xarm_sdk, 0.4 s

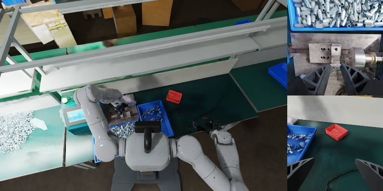R 262 -407 221, 76 33 -56, 39 -92 -1, 80. L 377 232 137, 0 0 -100, -28 96 0, 27. Camera -166 8 1314, 52 2 -85, 1 -100 -1
right.set_servo_cartesian([262.4, -407.0, 220.8, -179.0, -55.7, 22.3])
right.set_gripper_position(850)
left.set_servo_cartesian([377.4, 232.5, 136.6, 180.0, 0.0, -163.8])
left.set_gripper_position(286)

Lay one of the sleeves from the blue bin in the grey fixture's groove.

left.set_servo_cartesian([374.1, 230.4, 111.2, 180.0, -0.1, -164.3])
left.set_gripper_position(0)
